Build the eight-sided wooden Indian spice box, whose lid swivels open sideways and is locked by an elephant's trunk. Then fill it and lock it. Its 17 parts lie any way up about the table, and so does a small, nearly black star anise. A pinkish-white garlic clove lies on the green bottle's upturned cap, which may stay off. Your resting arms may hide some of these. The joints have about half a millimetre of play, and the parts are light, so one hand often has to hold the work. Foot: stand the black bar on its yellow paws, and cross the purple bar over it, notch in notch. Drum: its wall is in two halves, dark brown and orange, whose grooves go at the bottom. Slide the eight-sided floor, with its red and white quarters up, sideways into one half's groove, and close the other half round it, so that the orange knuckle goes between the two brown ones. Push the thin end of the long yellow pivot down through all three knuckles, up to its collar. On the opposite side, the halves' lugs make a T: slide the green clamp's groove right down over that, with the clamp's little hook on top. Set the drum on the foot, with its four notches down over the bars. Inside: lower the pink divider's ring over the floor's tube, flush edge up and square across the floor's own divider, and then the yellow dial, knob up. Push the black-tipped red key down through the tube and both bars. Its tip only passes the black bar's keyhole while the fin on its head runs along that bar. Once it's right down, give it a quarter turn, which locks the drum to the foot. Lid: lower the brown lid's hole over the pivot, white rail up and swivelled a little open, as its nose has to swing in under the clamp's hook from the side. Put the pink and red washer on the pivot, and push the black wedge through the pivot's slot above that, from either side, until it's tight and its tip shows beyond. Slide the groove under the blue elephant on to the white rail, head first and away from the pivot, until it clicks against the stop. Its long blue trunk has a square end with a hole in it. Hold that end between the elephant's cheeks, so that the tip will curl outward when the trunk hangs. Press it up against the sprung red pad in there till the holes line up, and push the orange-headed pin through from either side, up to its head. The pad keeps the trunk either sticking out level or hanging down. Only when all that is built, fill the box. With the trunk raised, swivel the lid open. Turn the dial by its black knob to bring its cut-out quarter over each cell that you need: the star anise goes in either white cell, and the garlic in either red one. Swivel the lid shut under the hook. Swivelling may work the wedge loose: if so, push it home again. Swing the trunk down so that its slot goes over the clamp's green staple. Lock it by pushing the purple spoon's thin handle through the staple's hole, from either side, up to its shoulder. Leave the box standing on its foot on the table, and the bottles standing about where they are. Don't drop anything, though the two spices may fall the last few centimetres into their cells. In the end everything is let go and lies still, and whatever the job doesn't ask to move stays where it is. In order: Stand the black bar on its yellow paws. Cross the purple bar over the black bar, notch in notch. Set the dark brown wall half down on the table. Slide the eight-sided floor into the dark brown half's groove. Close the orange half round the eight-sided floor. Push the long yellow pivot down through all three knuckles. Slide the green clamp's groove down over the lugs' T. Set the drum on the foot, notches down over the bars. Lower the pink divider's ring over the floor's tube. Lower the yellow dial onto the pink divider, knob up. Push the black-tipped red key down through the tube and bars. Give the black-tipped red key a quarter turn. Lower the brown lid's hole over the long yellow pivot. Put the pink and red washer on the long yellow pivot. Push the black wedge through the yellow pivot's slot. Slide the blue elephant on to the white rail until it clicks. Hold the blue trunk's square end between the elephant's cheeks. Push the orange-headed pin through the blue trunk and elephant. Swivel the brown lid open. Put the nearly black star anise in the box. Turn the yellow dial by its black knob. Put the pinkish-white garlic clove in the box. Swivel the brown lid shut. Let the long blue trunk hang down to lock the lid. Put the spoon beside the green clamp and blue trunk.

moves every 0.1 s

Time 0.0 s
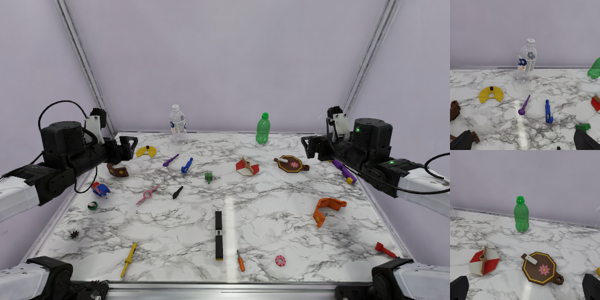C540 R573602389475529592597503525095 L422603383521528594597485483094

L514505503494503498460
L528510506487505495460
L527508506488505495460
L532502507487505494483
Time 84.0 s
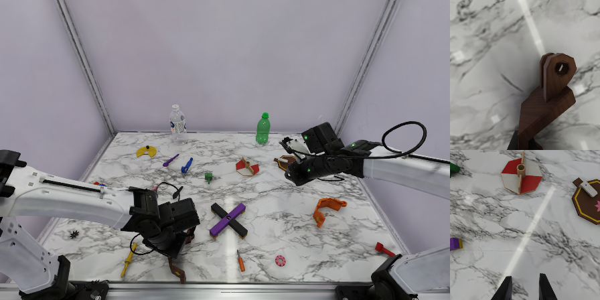C540 R552630376470578555587500549020 L464659327504597523593505462007

R479525536511504503500
R480528535511505504500
R480530534511505504500
R483527530511505504500
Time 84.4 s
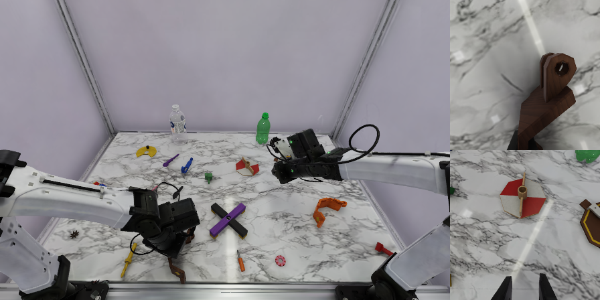C540 R544637387467571562588499547020 L464659327504597523593505463007

R483528529512505505500
R483529528513505506500
R487525522511505505500
R489525519511505505500
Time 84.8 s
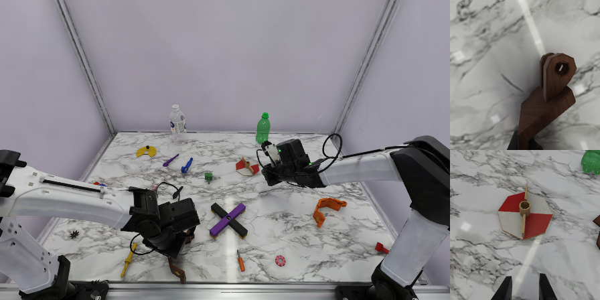C540 R538645395465564569589499546020 L464659327504597523593505463007

R491521515510505505500
R492520514510505505500
R496519509507504504500
R499517506506504503500
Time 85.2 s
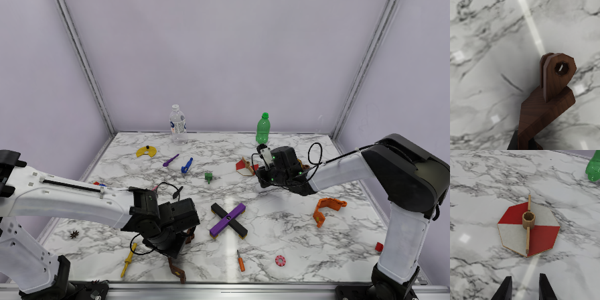C540 R534650399463556574590500544020 L464659327504597523593505463007

R501514505505504502500
R501515504504504502500
R502517502502504501500
R502517502502504500500
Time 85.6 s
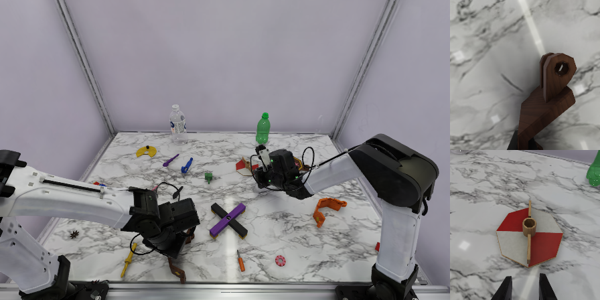C540 R532652402463552577590501543020 L464659327504597523593505463007

R503515502502503500500
R502514502502503500500
R502511502502503500500
R503509501501503500500
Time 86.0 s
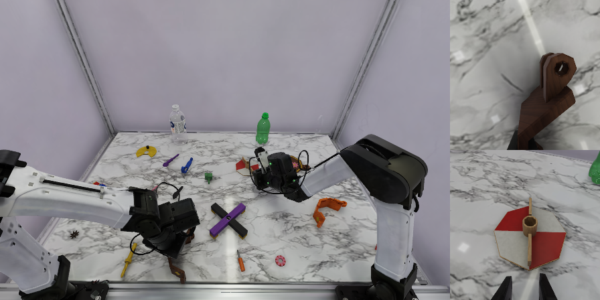C540 R532655403463551578590501543020 L464659327504597523593505463007

R504506500501503500500
R504504499
R504505499
R505506498
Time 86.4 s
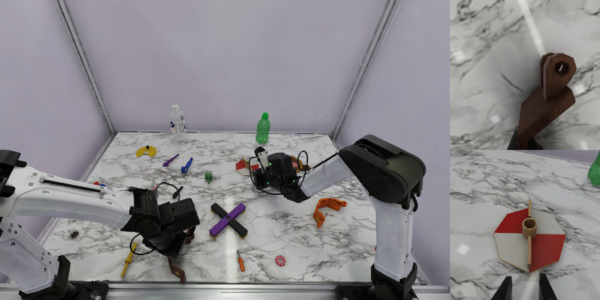C540 R531655403463549579591501543020 L464659327504597523593505463007

R504507498
R504507497
R504507496
R504506496
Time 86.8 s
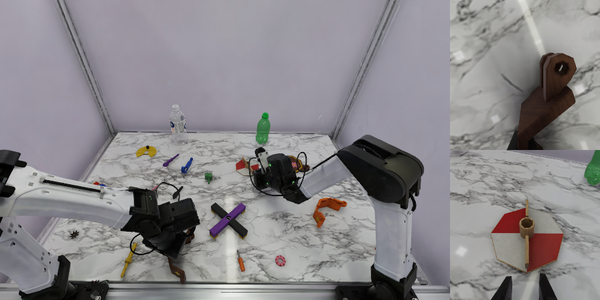C540 R532656403464549579591500541020 L464659327504597523593505462007

R502504497
R501502499
hold
hold
R497504507
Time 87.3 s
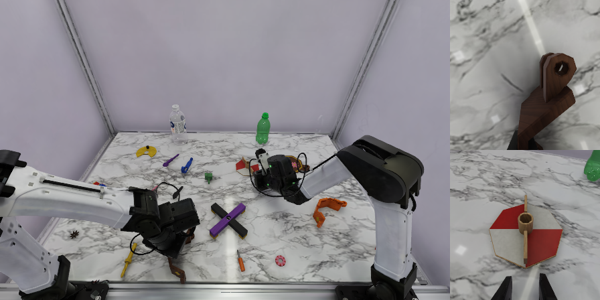C540 R533657403465550579591500541020 L464659327504597523593505462007

R495506513
R494507518
R492499519
R491492520503499502500
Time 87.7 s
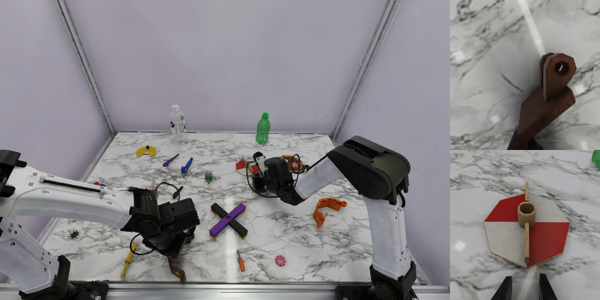C540 R531662404466553578591500541020 L464659327504597523593505462007

R492491518503499502500
R493493518502499502500
R494494517
R495494517
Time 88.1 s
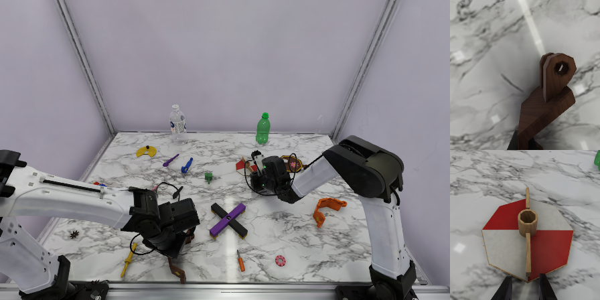C540 R530663407466552578592500540020 L464659327504597523593505462007

R494495517
R494494515
R495494512
R496493509
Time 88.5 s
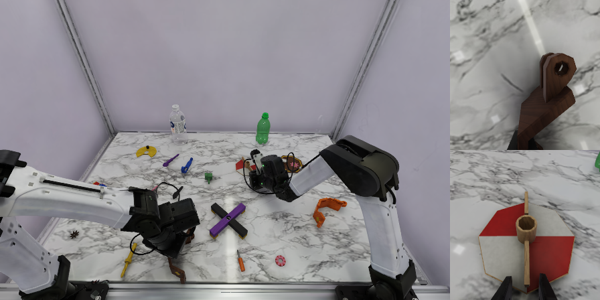C540 R529663409466551579592500540020 L464659327504597523593505462007

R497493508
R497493508
R497493508
R498494507
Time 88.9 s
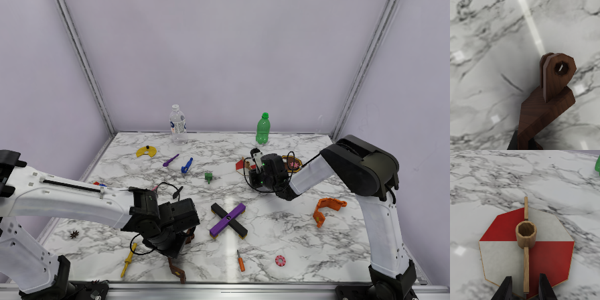C540 R529662410465550579592501540020 L464659327504597523593505462007

R498497504
hold
R499502499
hold
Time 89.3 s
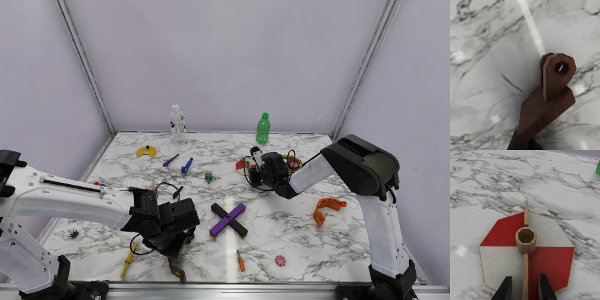C540 R529661411464550579591501541020 L464659327504597523593505462007

hold
hold
hold
R500499500501501500480
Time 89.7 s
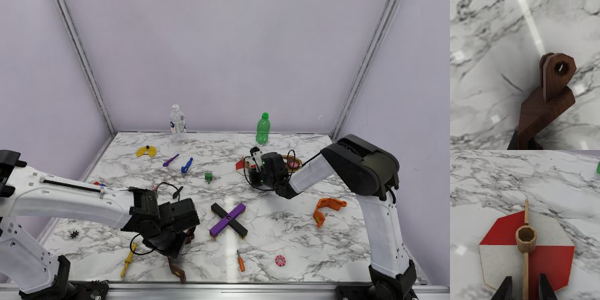C540 R529662411464551578591501541015 L464659327504597523593505462007

R500499500501501500480
R500499500501501500491
hold
hold
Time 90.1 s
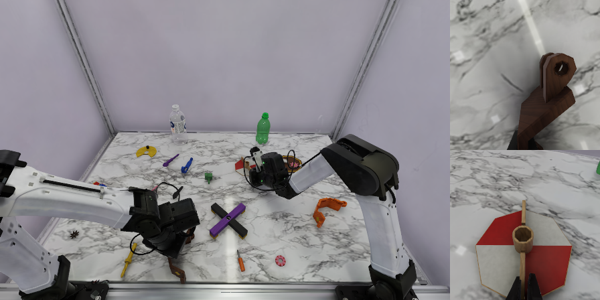C540 R529661411464551578591501541003 L464659327504597523593505462007

hold
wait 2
R502499501
hold
hold
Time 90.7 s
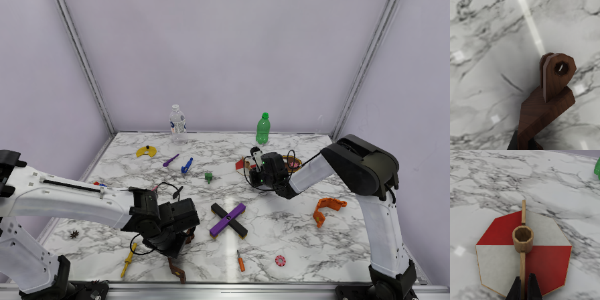C540 R529661411465550579592500540004 L464659327504597523593505462007

hold
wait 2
R499485498501499499497 L501501500499499499524
R498470497503498497497 L501501500499499499524
R498465497503498497497 L500500500499499499520
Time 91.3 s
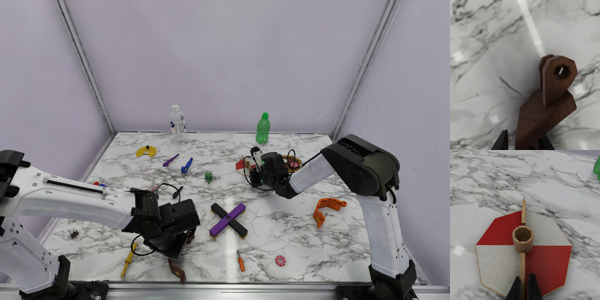C540 R530661411466551579591499540004 L464660327505597523593504463029

R491456488506494495497 L499496499
R484453479508490494497 L498495499
R481459472508488492497 L498494498
R479474463504486493497 L498491497
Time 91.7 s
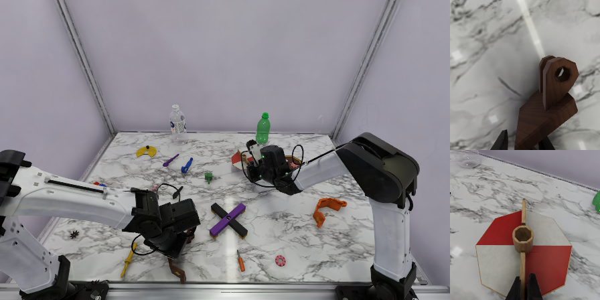C540 R524648407460545580588493548004 L464661327505597522593504463029

R480487459501485494497 L499487496
R480496455498483495497 L500484495
R484499463498486496497 L502485496
R483497461498484498497 L504481496
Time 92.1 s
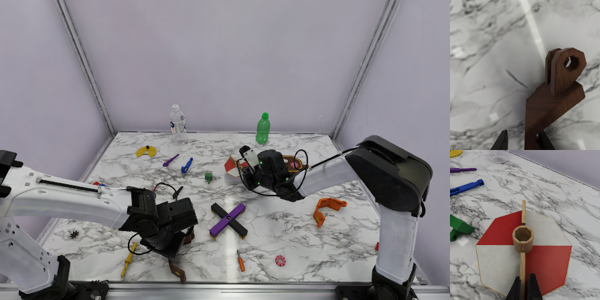C540 R518647396453547575581488558004 L462659326503598521593504465029

R481494459498483499497 L505476495501502498500
R479494452498480500497 L506471494502503498500
R481492461498483500497 L506474495502503498500
R482494459498482501497 L504476495502504497494
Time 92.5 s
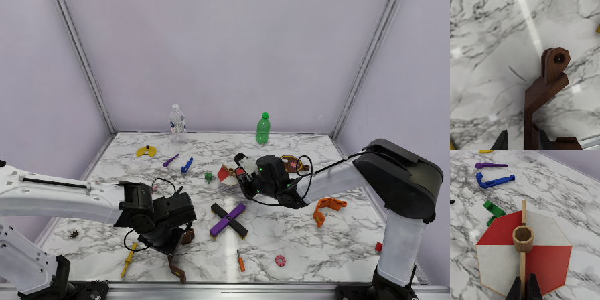C540 R513646386443548567572489569004 L463653326505597522593503465028

R484496457497482501497 L502478494502504497494
R483499448497480500497 L501477494503505496500
R485496457498483501497 L503480494503505497500
R485494456498482501497 L504486496502504498500
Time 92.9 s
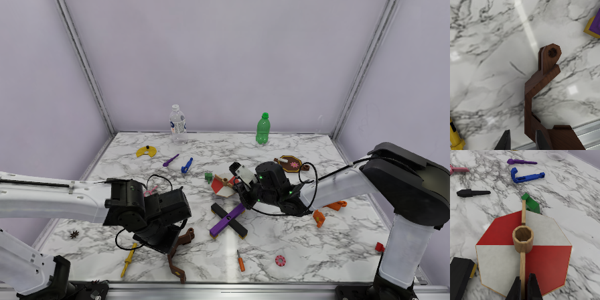C540 R508647374435550557561490578004 L462649325508597523593501464024

R488495455498482501497 L504492497502504500500
R488496448497480501497 L505493498502503500500
R491496457497483501497 L505493499502503499500
R490497454497482501497 L506493499502503499500
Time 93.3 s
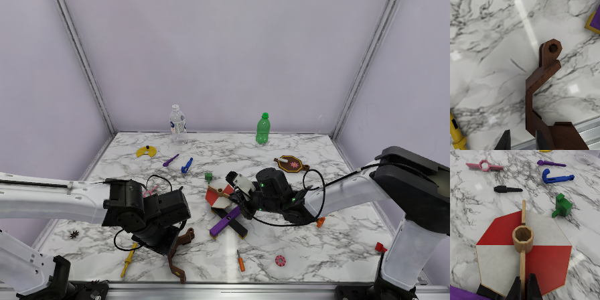C540 R505646363427550547550491586004 L461648324508597523593501463024

R493499453497482501497 L506493500502503499500
R494501445496480501497 L505494501502502499500
R495499454497483501497 L502496502
R495497454497482502497 L499499502
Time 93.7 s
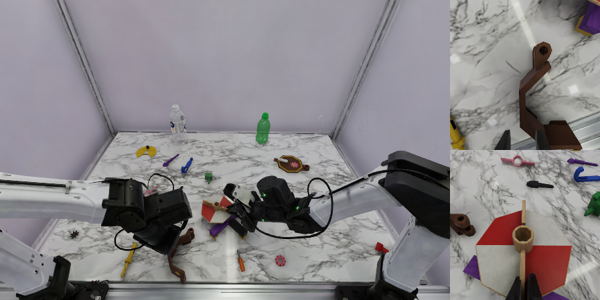C540 R503648351422552535537494593004 L463647324509597524592501461024

R496497453497482502497
R497500445497479501497
R496499455497482502497
R497498455497482502497
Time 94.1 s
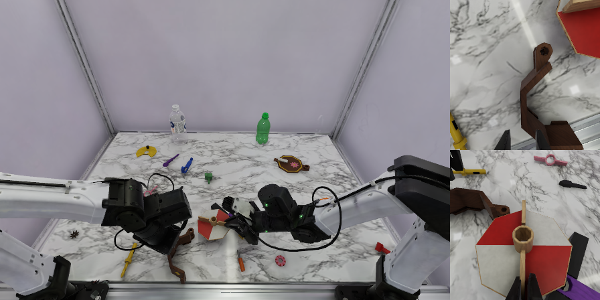C540 R502648339418552522524496597004 L463647324509597524592501461024

R498499454497482502497
R499499453497482502497
R493502453497482503497
R487504458498483503497
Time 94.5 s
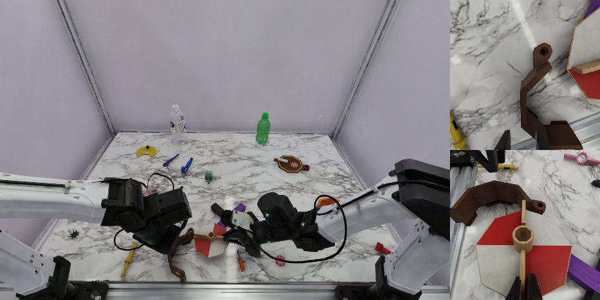C540 R500650329415552510511498599004 L463647324509597524592501461024

R482508470498487503497
R479514478498490502497
R478514487498493502497
R475506493499495504497
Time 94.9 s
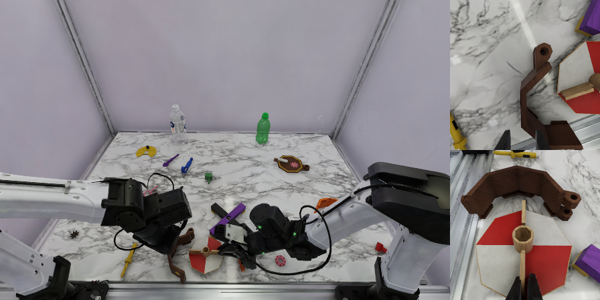C540 R497657323416555503504499600004 L463647324509597524592501461024

R478494495500496506497
R482494496500496506497
R487497496500497505497
R489500496499497504497
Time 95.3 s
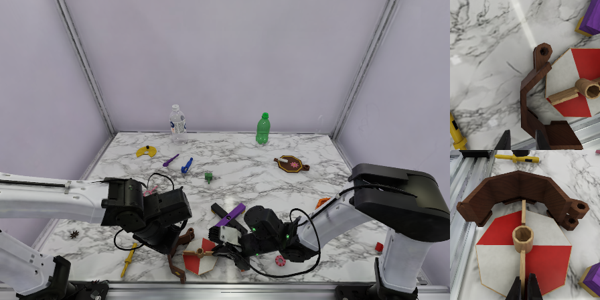C540 R493659323415553503502499600004 L463647324509597524592501461024

R491501496499497503497
R491499496499498503497
R491498496499498504497
R489497496499498503497
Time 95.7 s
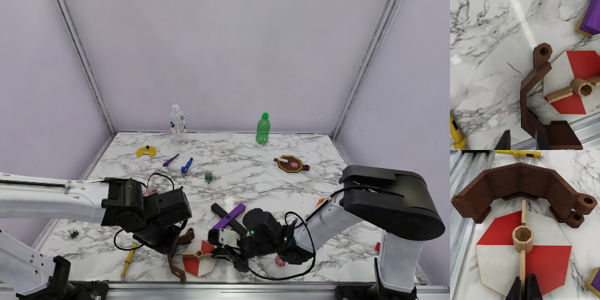C540 R492661323415552503502498600004 L463647324509597524592501461024

R487496496499498503497
R488495496499498502497
R491495496498498502497
R493496497
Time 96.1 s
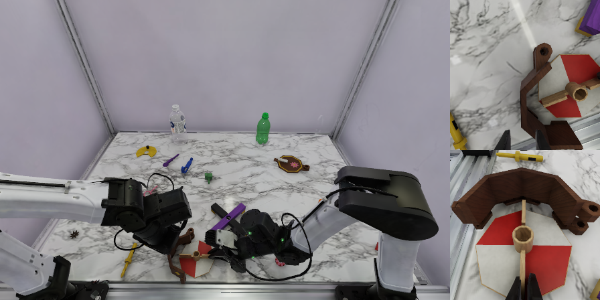C540 R490661322414552502501498600004 L463647324509597524592501461024

R495496497
R495496497
R495495497
R495496497
R497497498
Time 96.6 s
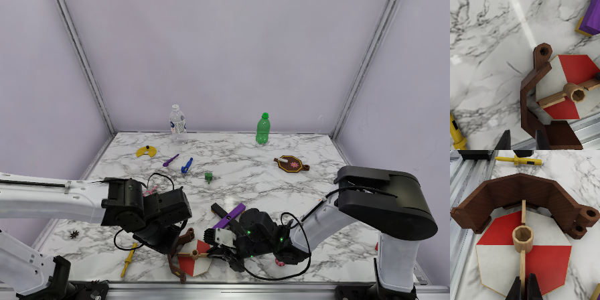C540 R489660323414551502502499600004 L463647324509597524592501461024

R499499497
R500501497
R501501497
R501501498
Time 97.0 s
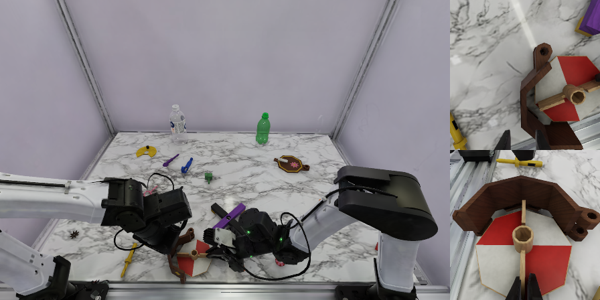C540 R489660322414550501501499600004 L463647324509597524592501461024

R501501498
hold
hold
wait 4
L501508502
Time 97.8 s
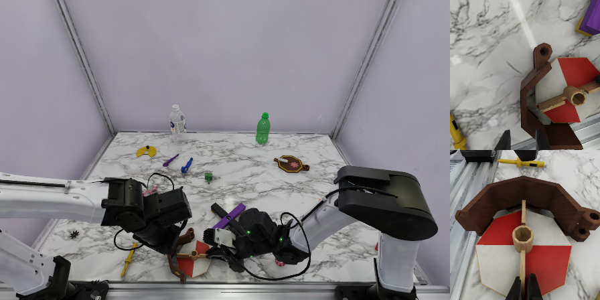C540 R489660322413550501501500600004 L463647324509597524592501461024

L502515504
L502519505
L503518505500499500500
L504517506
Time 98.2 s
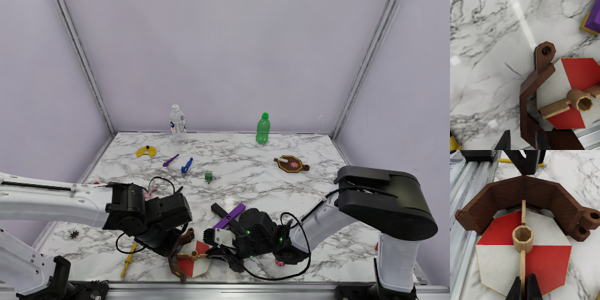C540 R489660322414550501501500600004 L463651324510596524592501461024

L503515506
L503514506
L501514506
L501514507
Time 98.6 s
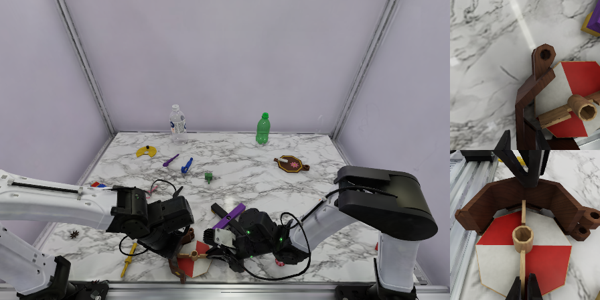C540 R489660322414550501501500600004 L464653325511596525592500461024

L500514507
L500512506
L500509505
L500506505
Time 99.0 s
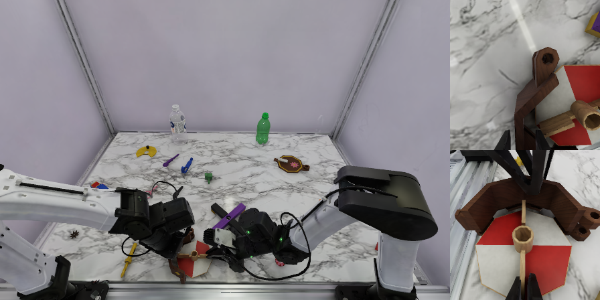C540 R489660322414550501501500600004 L464655326511596525592500461024

L499505504
L498506504
L498505503
L499503501
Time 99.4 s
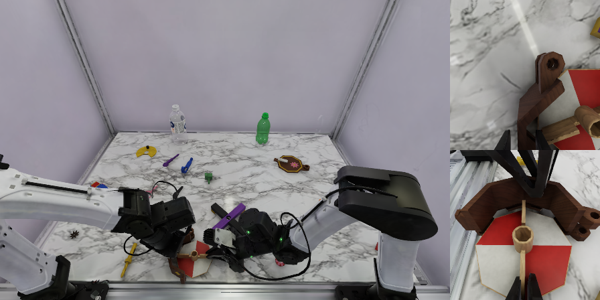C540 R489660322414550501501500600004 L464657327510596525592501462024

hold
hold
hold
L500500499500500500477
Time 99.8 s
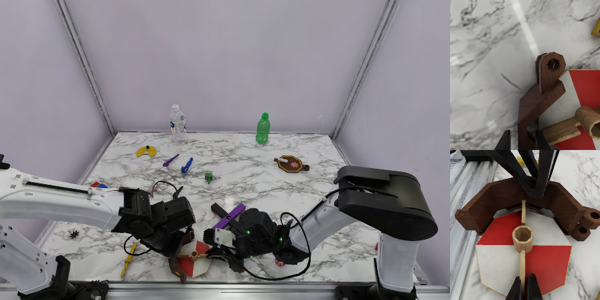C540 R489660322414550501501500600004 L464657327510596525592501461018

L500500499500500500477
L500500499500500500489
L500500500500500500495
L500500500500500500495
L500500500500500500495
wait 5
L500501499
hold
hold
hold
hold
R498500500
R497500501
R496500501501499500497
R495500501
R493500501
R492499501
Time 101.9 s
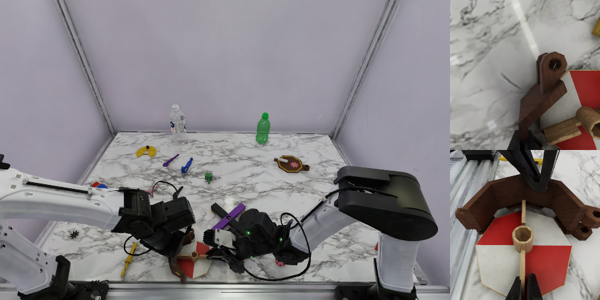C540 R489661321414551500500500600004 L464657327510596525592501461007

R492499502
R492497503
R491496504
R491495504
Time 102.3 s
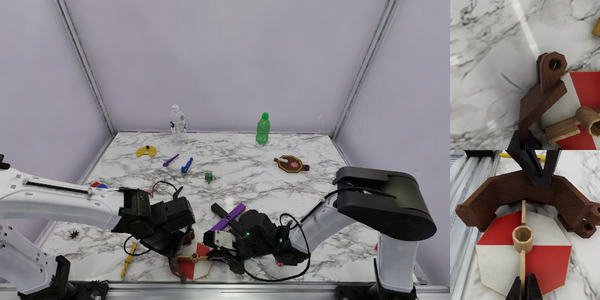C540 R489661321414552500500500600004 L464657327510596525592501461007

R491495503
R492495503
R495497502
R498499501
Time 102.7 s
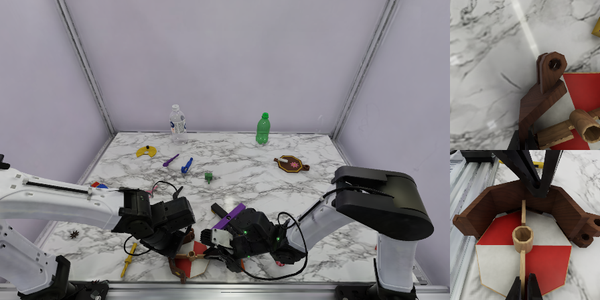C540 R487660322414550500500500600004 L464657327510596525592501461007

hold
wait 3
R498499500
R496499501
R495499501
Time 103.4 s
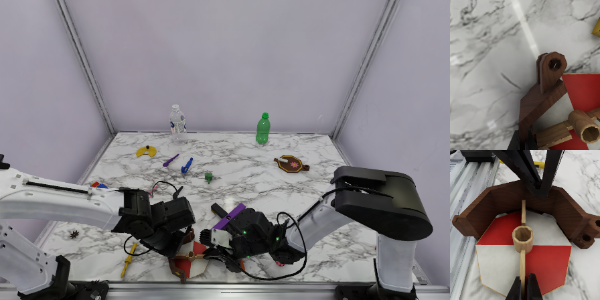C540 R487660322414551500499499600004 L464657327510596525592501461007

R495499501
R495500500
R495500500
R494499500
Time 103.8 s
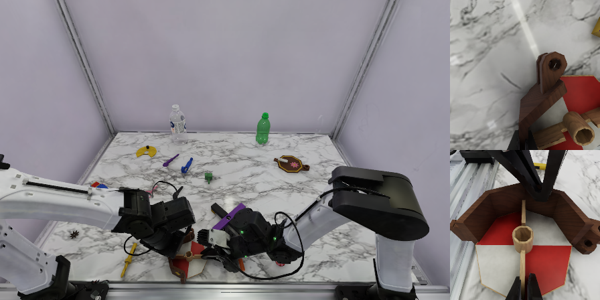C540 R485660322414551500499499600004 L464657327510596525592501461007

R494499500
R496499500
R497499499
R498499499
R498499499
R498499499
R498499499
R498499499
R498499500
R498499500
R498499499
R498499499
R498499500
R498499500
R498499500500500500514
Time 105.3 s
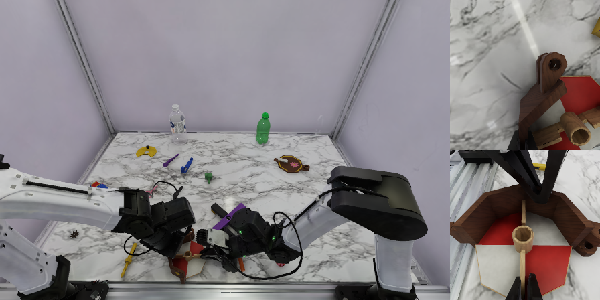C540 R485660322414551500499499600004 L464657327510596525592501461007

R498499499500500500511
R498499499500500500509
R503502502
R505504504
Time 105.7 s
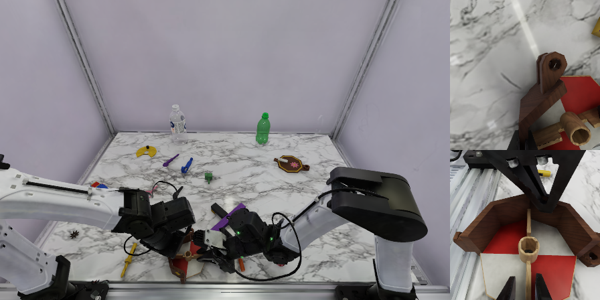C540 R483659321413550499498499600014 L464657327510596525592501461007

R505504503
R505504502
R506503502
R506503502
R505503501
R505502501
R505502501
R505502501
R505502501
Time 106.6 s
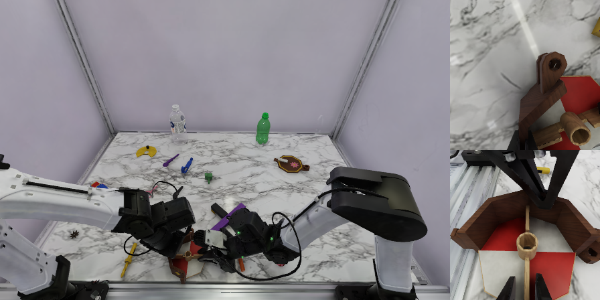C540 R483660321414551499498499600014 L464657327510596525592501461007

R504501500
hold
R500497500
R499497500
R499496500
R499497500
R499497500
R499497500
R499497500
R499497500
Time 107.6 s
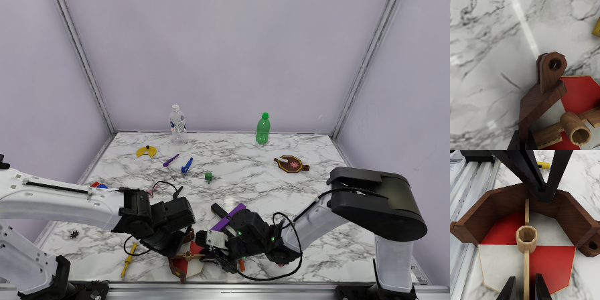C540 R484661321414551499499499600014 L464657327510596525592501461007

R499497500
R499498500
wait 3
R505497501
R510494501
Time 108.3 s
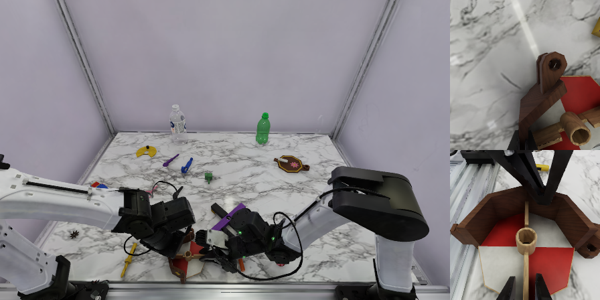C540 R485660321414551500499499600014 L464657327510596525592501461007

R517490504500501499500
R521487505500502499500
R522486516499506498500
R521487526499510496500
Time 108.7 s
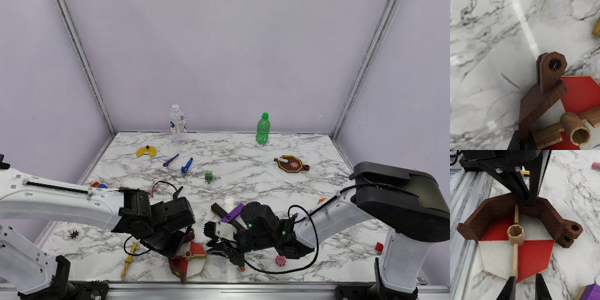C540 R490653325413549504504499600014 L464657327510596525592501461007

R518491529498511495500
R519493532498514494500
R520494533497515494500
R521491537498517494500
